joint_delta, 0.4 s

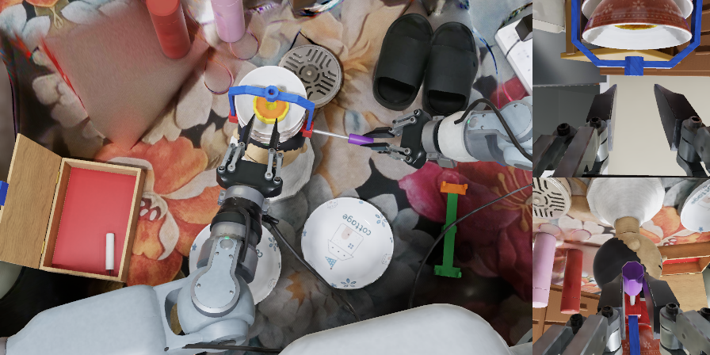R joints -137 -28 51 109 -115 -10 7, 384 -175 277, 31 63 -71, -90 43 -1, 16. L joints 21 -40 59 -137 120 -6 63, 407 -3 444, 84 -41 -35, 43 90 -3, 31. Camera 118 64 1436, 21 -5 -98, -24 -97 0

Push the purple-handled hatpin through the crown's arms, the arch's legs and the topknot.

R486477516500517505486484 L500500500500500500500501
